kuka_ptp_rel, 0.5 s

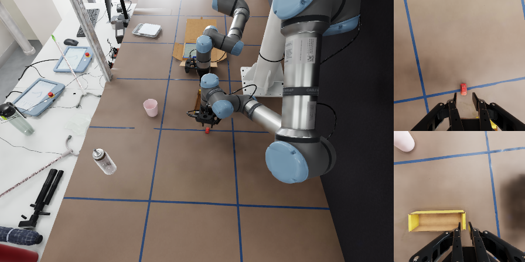R joints 21 -25 69 -94 103 82, 372 121 66, -1 -5 -100, -12 -99 5, 23. L joints -34 -89 -113 -109 -113 -143, 343 400 58, 0 0 -100, 98 -20 0, 44. Camera 372 1111 1020, 2 -57 -82, -100 -3 -1

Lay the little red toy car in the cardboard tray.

R: GRIP(23.0)
L: PTP_REL {A1 0.49, A2 -0.03, A3 1.77, A4 -2.17, A5 0.32, A6 -2.13}
L: GRIP(43.8)
